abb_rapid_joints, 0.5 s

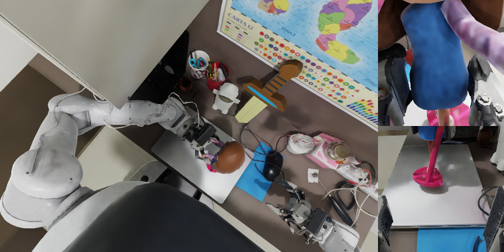R joints 11 -16 -52 -86 -70 -41 -80, 304 -246 170, 3 100 3, 100 -3 0, 87. L joints 54 -49 -27 -98 62 -43 22, 286 -43 170, -11 -99 2, -99 11 -4, 52. Camera 202 30 856, 16 12 -98, 59 -81 0
T_ROB_R: MoveAbsJ [11.4,-16.2,-51.7,-86.2,-70.1,-41.2,-79.6], vmax, fine, tool0;
T_ROB_R: g_MoveTo 86.7;
T_ROB_L: MoveAbsJ [53.5,-49.4,-27.5,-98.5,62.1,-43.2,22.1], vmax, fine, tool0;
T_ROB_L: g_MoveTo 52.0;

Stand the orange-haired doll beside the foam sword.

T_ROB_R: g_MoveTo 86.4;
T_ROB_L: MoveAbsJ [43.0,-59.6,-22.3,-81.7,46.8,-47.6,19.9], vmax, fine, tool0;
T_ROB_L: g_MoveTo 11.5;
